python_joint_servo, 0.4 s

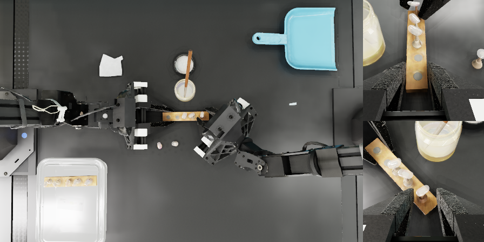R joints 12 14 39 -84 37 125, 37 -48 27, 49 55 -67, 74 -67 -1, 25. L joints 10 23 54 11 -54 -3, 37 36 12, -1 -92 -39, -100 1 1, 20. Camera 1 -4 778, 3 1 -100, -1 -100 -1
right.servo_j([0.214, 0.242, 0.689, -1.458, 0.651, 2.187])
right.gripper.move(0.025)
left.servo_j([0.166, 0.400, 0.944, 0.196, -0.946, -0.054])
left.gripper.move(0.020)

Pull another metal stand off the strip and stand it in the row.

right.servo_j([0.214, 0.262, 0.678, -1.468, 0.649, 2.196])
right.gripper.move(0.024)
left.gripper.move(0.000)
